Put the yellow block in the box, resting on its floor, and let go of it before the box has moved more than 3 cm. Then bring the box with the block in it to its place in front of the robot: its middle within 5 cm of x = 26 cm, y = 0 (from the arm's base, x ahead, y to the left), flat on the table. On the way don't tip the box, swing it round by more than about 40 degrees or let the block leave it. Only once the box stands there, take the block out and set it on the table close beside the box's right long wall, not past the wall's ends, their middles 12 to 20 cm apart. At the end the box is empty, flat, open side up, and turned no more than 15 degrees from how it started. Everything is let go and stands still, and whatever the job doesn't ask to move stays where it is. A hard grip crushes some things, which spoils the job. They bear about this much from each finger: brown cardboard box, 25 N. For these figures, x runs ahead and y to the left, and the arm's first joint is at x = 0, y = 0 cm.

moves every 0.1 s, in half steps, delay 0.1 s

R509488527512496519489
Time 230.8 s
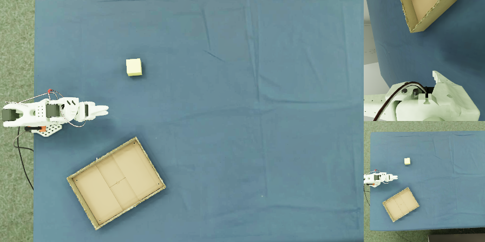C585 R460798285576564506436577497113

R518478552525498539489
R532472579521494554474
R538478596509490559480
R539490602496490563469
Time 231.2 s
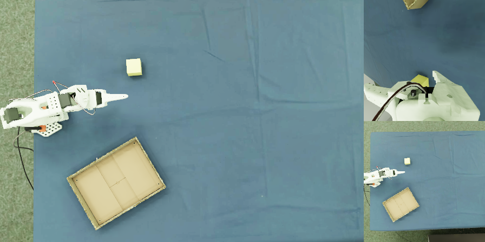C585 R464794301547586519412548500087

R540496598485492556478
R527500559490496531487
R522512546489498524493
R520522548485498528500
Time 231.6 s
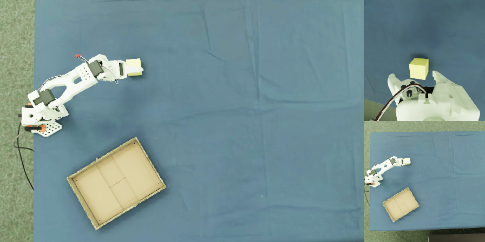C585 R470794315518598512402519491065

R512514529492500517500
R507502507
hold
R500504498
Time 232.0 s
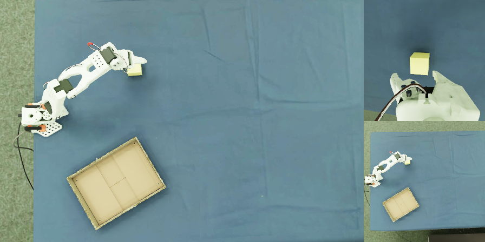C585 R471795319511599508401512489062

hold
R502504498
hold
R502534498493502509500
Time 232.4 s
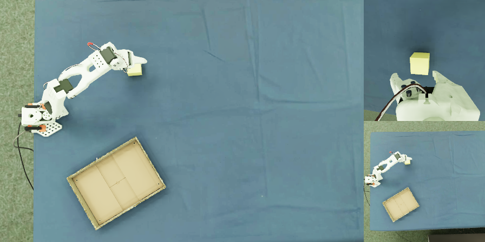C585 R471795319512599508401512490062

R502566496488502520500
R502558498490502515500
R504538502497500504500
R514520502500500500482
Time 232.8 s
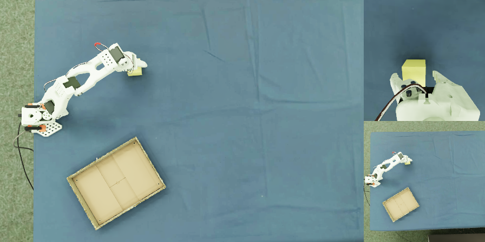C585 R471806319501600501401501490062

R522508501502500498482
R516500500502500496468
R506502497500500500477
R502502498500500500486
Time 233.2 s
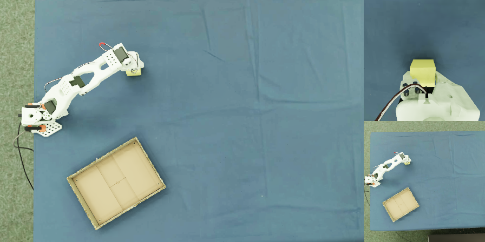C585 R473808320502600502400502491033

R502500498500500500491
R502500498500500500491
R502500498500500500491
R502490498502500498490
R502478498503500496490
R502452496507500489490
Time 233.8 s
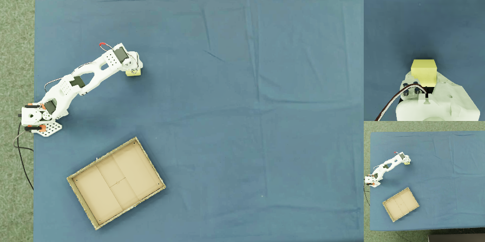C585 R474806320504600503400504491033

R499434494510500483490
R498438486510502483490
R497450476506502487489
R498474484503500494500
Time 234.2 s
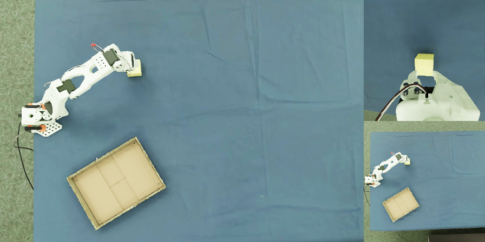C585 R474793317516598510402516493024

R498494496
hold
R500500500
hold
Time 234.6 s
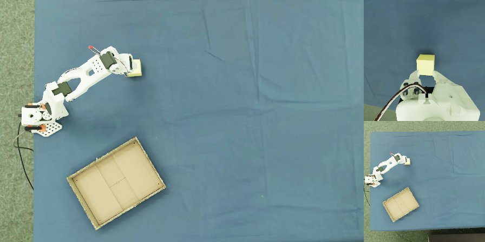C585 R473792316516598510402517493024

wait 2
R495508507498500502538
R490514513498500504538
R490524513497500508526
R490530513495500511508
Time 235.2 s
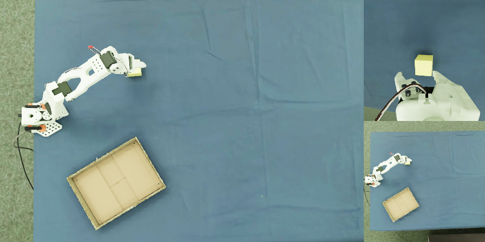C585 R472794317512599508401513491061

R493546507492500515500
R497558504488500520500
R499550506492500513500
R503536506
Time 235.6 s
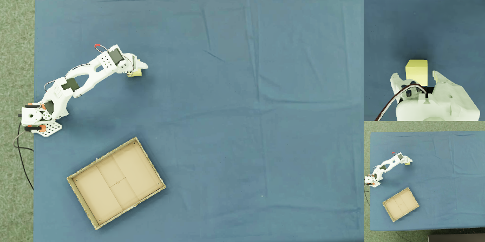C585 R471805317500600500400500491062

R511520505502500498482
R517512504500500500482
R515502506502500498468
R504498503502500498477
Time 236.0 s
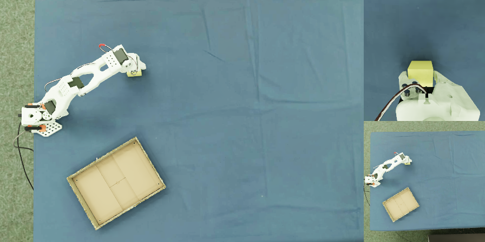C585 R473807319502600502400502491038

R500500500500500500486
R500502500500500500491
R500500500500500500491
R502500500500500500491
R502490500502502498490
R500478500503500496490
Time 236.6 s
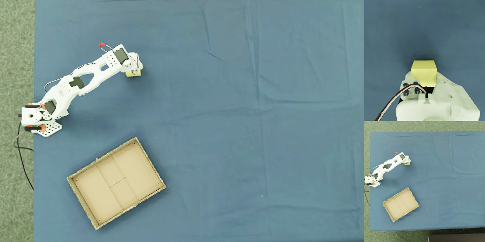C585 R473807319502600502400502491033

R500452498506500487490
R499434494512502482490
R498440484510502485490
R497450476506502487490
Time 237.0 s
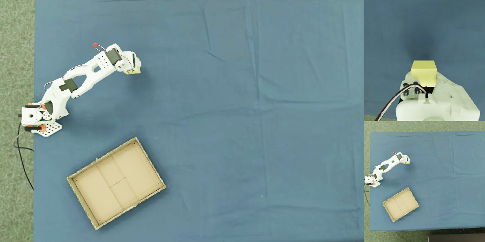C585 R474795317514599509401515492033

R496472484503500494490
R497494494
R498502496
hold
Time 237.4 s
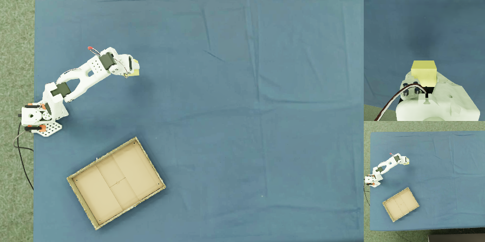C585 R473792315516598510402517492033

hold
hold
R493494459498518504490
R486488419499536506490
R481490392499548506490
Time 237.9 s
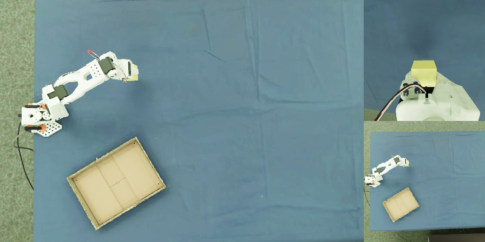C585 R472791309516598508401516500033

R475496380499554506490
R475500376499556506490
R475502376498554504490
R477504376498554504490
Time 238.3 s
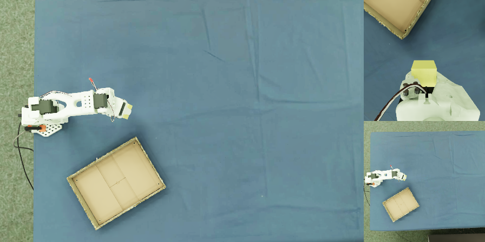C585 R467790279513599500411512544033

R477508378498554504490
R477512378500554504490
R479516378500554504490
R482528381502544504490
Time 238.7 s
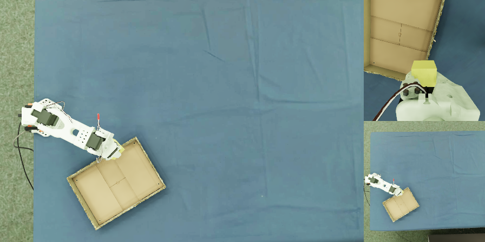C585 R462792253508600496436508577033

R482538385503534506490
R488548419505518507490
R492552449507504507490
R497538476505498505490
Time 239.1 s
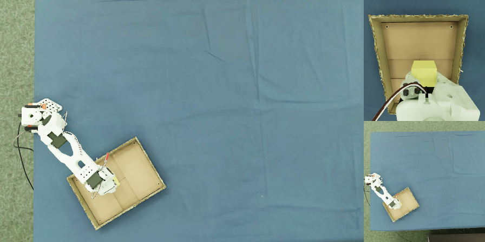C585 R459803235502600499448502585033

R499522492
R500510504500500500526
R495506511500500500526
R499500506498500498518
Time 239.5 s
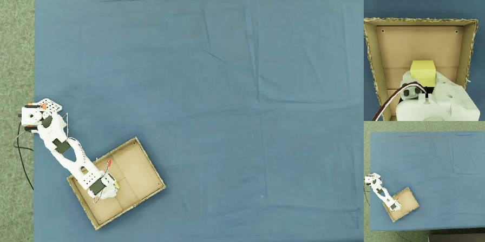C585 R458806235500600501448499585046

R502502504500500500505
R504500500
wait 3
R502464500491500493500
R502426498484500486500
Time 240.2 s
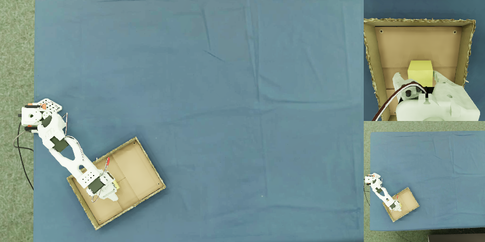C585 R458803234503600497448504585058

R499438542493500493492
R497468589504500502492
R496500599511498509474
R494520585512500513478
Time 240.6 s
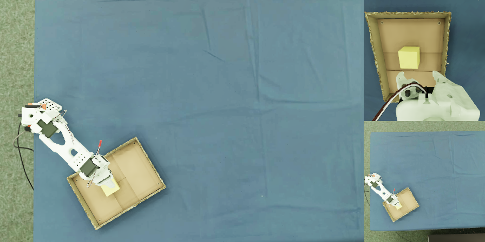C585 R457794248504600497448505585044

R496516547507500509487
R499504512
hold
hold
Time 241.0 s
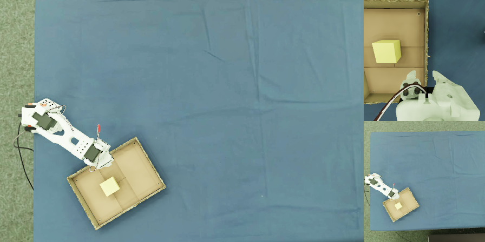C585 R456796254500600501447499585031

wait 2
R502522500
R504546500
R500546502
R498540502
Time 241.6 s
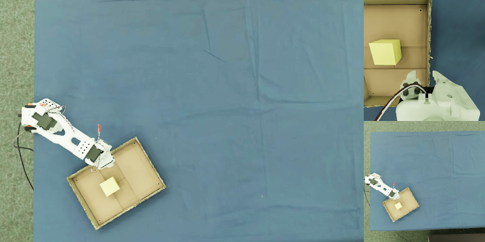C585 R457803254502600499448502585031

R503524496502500502476
R507510489502498502476
R507502489500498500486
R503500496
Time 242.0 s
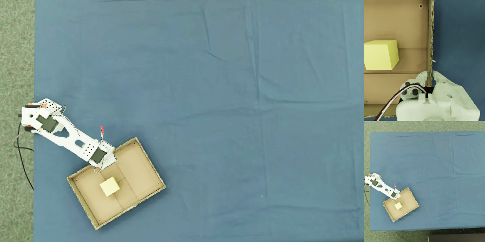C585 R458806253500600500448500585006

hold
hold
R506500519500500500496
R513502541
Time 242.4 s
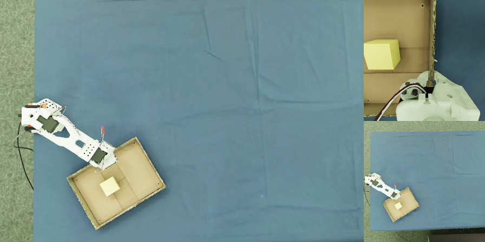C585 R459806253501600500449501586004

R522502562
R525502574
R523502576
R521502576
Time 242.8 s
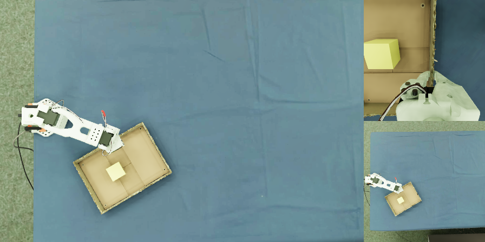C585 R464806267502600500449501586004

R521502576
R523500574
R525500574
R523502576
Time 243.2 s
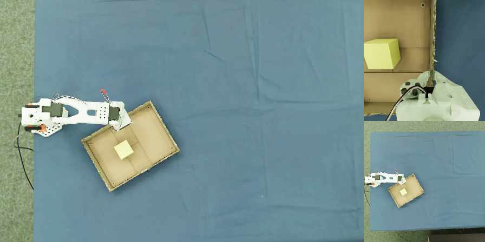C585 R470806283503600500449501586004

R523500576
R523500574
R520502564
R517500556
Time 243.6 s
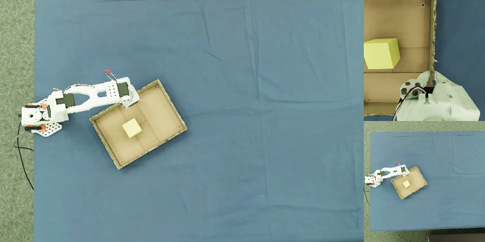C585 R475806298502600500449501586004

R504500536500498502519
R492500521500496502519
R493500509500500502514
R497500504
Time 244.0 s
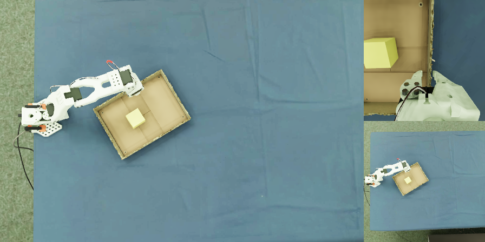C585 R475806303502600501448501585021

hold
hold
R496500500
R496500500
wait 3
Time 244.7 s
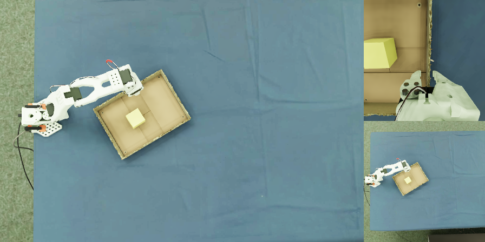C585 R475806303502600500448501585021

hold
R500466500503500492500
R500434500506500485500
R501440478507500477514
R502460451507500473514
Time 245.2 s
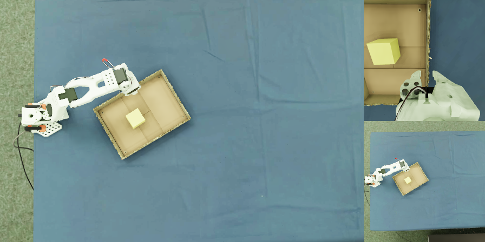C585 R474796302510599504448502585026

R499478424502502469528
R497486412498504466521
R497500424495504472521
R499508442493504477511
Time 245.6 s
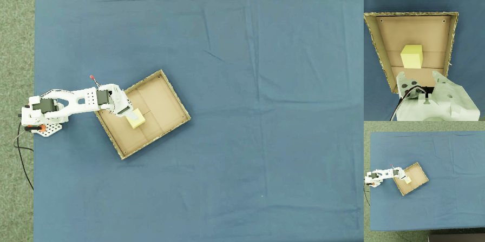C585 R474793288530595503450512586053

R498504468496504486506
R499500490
R503498496
R503500496
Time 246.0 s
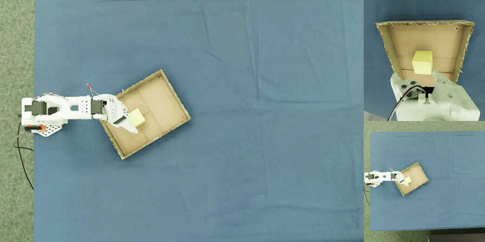C585 R473794283536593501453517587062

R503498496
R503498496
R502498496
hold
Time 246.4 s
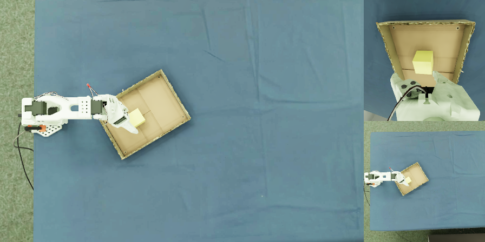C585 R474794282537593501454518587062

hold
hold
R505534507500498500500
R512566517502496498500
R502562514
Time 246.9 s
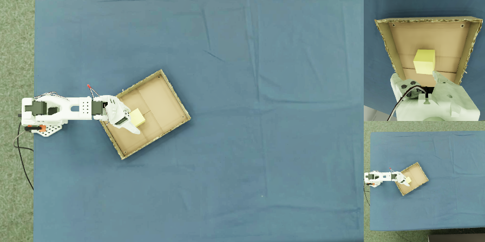C585 R476799283541591501454520586062

R495544509
R504524498498500500482
R507512489498500502482
R505504491498500500468
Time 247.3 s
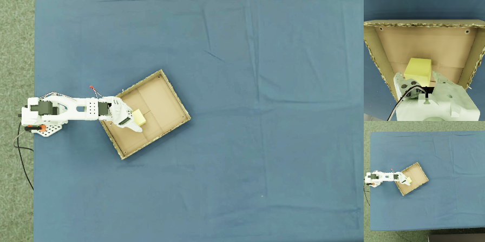C585 R476806283540592501453519586047

R502502498500500500477
R500502502500500502486
R500502502500500502488
R500502502500500502488
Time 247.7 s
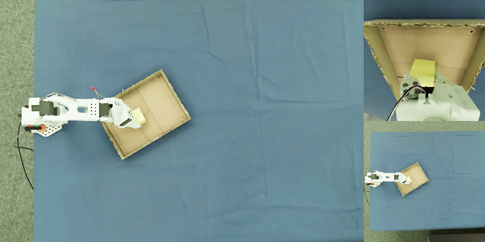C585 R477805282541591501453520586036

R498504500500500504488
R498492500
R498480502
R500456498500500500490
R503434494500500498490
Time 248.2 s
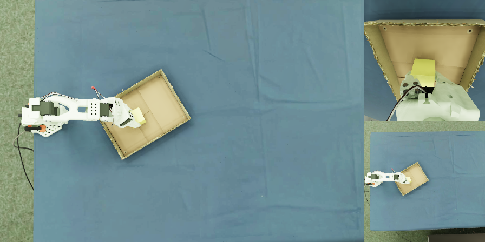C585 R476802282537593501452518586034

R510432485497500494490
R511442474496502497490
R506466485
R503488496
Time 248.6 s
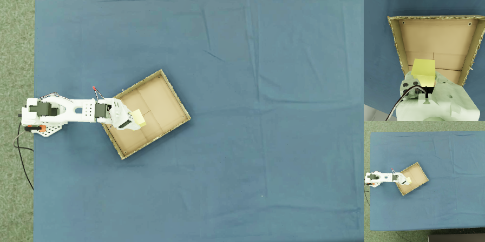C585 R478791279540592499453522586034

hold
hold
hold
hold
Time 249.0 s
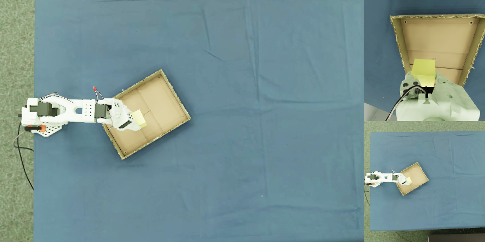C585 R478791279540592499453521586034

hold
hold
hold
R509488473504522500490
R516478446508544499490
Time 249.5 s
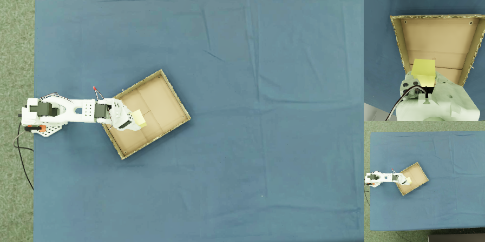C585 R478790278539592498455521587034

R525486424512560499490
R530498414514566498490
R528516412516570498490
R528530414515570494490
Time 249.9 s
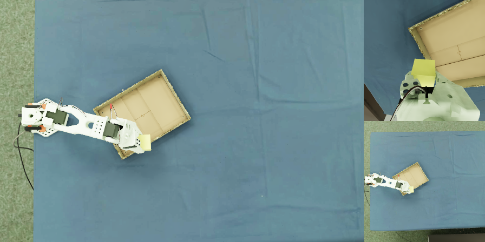C585 R484790259536593488504511599034

R522546433513560494490
R516550450513552490490
R512554468507530495490
R508554481502508500490
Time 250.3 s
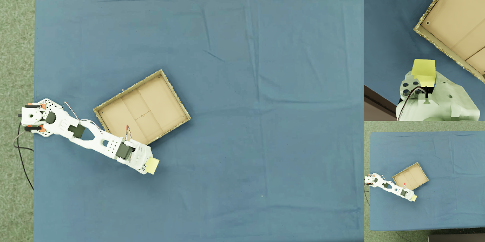C585 R487801248533593485538502592034

R505538493500502502490
R500528498502502504490
R504514503502502502525
R507504509502500500525
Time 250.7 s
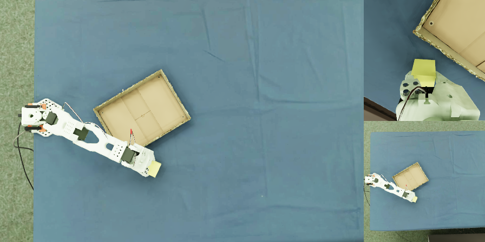C585 R488806247531594485539502592039

R505500507500502498518
R503500506
R503502506
R502500504
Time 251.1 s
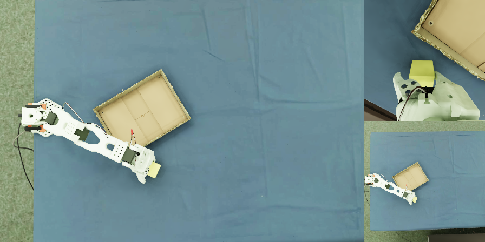C585 R488807247531594485540501592057

R502500504
R502500504
R502500504
hold
hold
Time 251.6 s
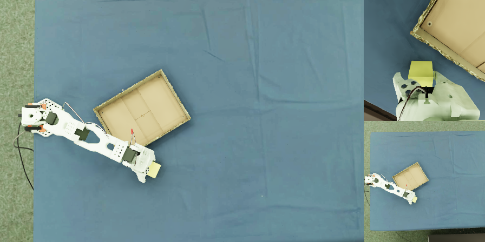C585 R488807247531594486540501592057

hold
R502468500497500494500
R502436500494500487500
R495434505495500489500
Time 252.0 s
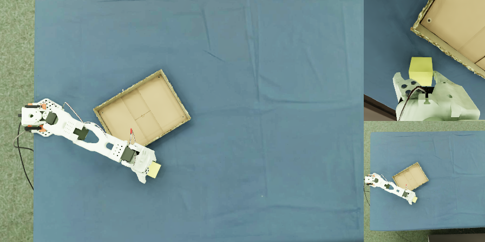C585 R489800247537592483540501592057

R489446507497500494500
R481464510500500504500
R477472511503500508500
R487482506
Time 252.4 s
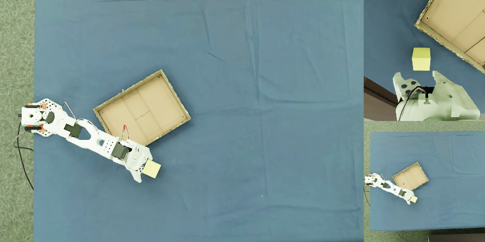C585 R486792249536592483540501592057

R496494502
hold
hold
hold
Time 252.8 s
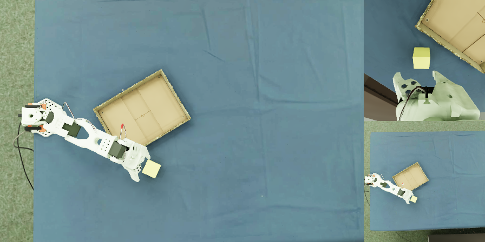C585 R486790249537591483540501592057

hold
hold
hold
hold
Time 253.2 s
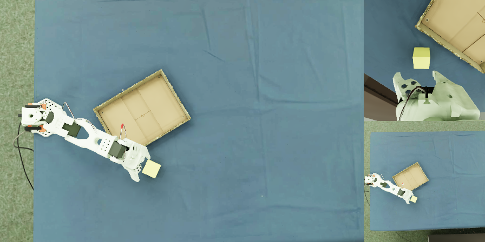C585 R486790249537591483540501592057

hold
hold
hold
hold
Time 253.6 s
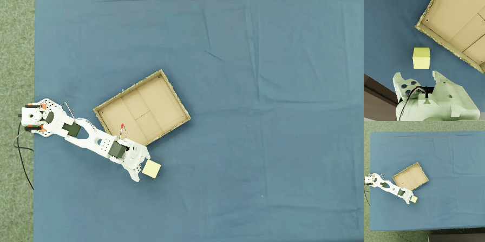C585 R485790249537591483540501592057

hold
hold
hold
hold
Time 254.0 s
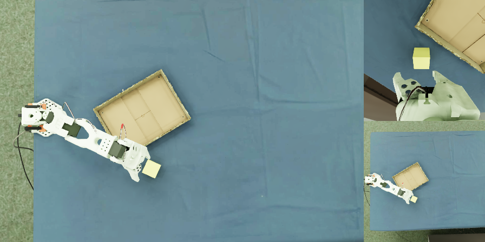C585 R485790249537591483540501592057

done
